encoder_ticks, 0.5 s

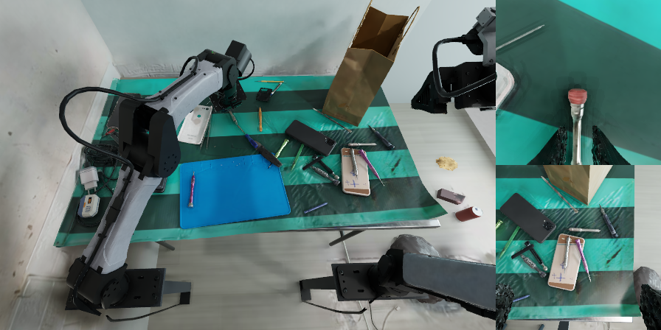R joints -13 78 99 -83 -6 -13, 283 -353 309, 48 0 -88, 2 -100 2, 94. L joints -29 153 144 -60 -12 -52, 536 56 33, 40 2 -92, 39 -91 16, 21. Camera -5 14 609, 48 -3 -88, -3 -100 1
1904,2934,3179,1101,1982,1901,94,1717,3791,3681,1370,1915,1456,21

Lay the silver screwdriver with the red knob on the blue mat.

1904,2934,3179,1101,1982,1901,94,1711,3812,3688,1356,1920,1454,22
